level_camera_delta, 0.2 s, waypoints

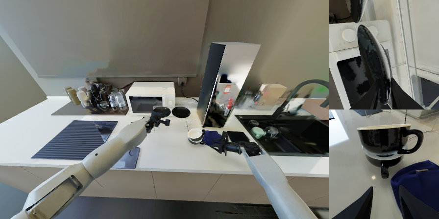R 318 610 434, -75 43 51, 56 1 83, 39. L -50 511 607, 24 48 84, -20 87 -44, 17. Base. Camera 670, -1 59 81, 100 1 0

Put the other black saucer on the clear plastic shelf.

R501499501500501499501 L502465469499503490502 B500500500
